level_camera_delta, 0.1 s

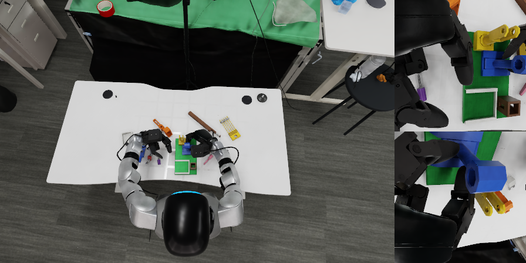R -42 1044 316, -55 79 -28, -63 -17 76, 17, tips 5 74 132, 3 99 127, -42 45 65. L -156 1001 269, 44 49 -75, -61 -45 -65, 44, tips 12 -58 128, 11 -111 133, -36 -43 60. Camera 1091, 0 93 36, 100 0 0

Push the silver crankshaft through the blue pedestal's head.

R505497504500501501507t500500500i500500500 L500500500500500500506t500500500
